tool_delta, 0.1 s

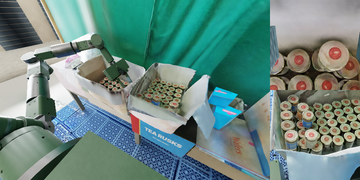R 355 98 207, -61 55 57, 69 0 73, 86. L -63 362 489, 52 80 -29, -61 11 -79, 58. Base. Head 29 40. Camera 583, -2 65 76, 100 3 0

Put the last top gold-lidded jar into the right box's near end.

R500500500500500500499 L458526557498501502499 E500500
